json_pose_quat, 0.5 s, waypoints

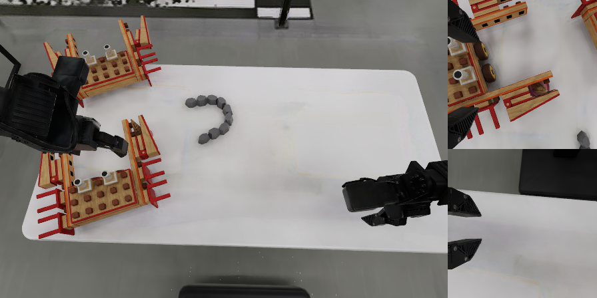R 330 -245 119, 0 0 -100, 99 14 0, 34. L 437 375 172, 12 5 -99, -1 -100 -5, 91. Camera 213 86 740, 39 1 -92, 2 -100 0
{"right": {"position": [0.330, -0.245, 0.119], "rotation": [0.001, 0.657, 0.754, 0.001], "gripper": 0.034}, "left": {"position": [0.437, 0.375, 0.172], "rotation": [0.026, -0.998, 0.006, -0.061], "gripper": 0.091}}

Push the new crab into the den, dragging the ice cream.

{"right": {"rotation": [0.002, 0.658, 0.753, 0.001]}, "left": {"position": [0.390, 0.402, 0.159], "rotation": [0.007, -0.987, -0.156, -0.046], "gripper": 0.103}}
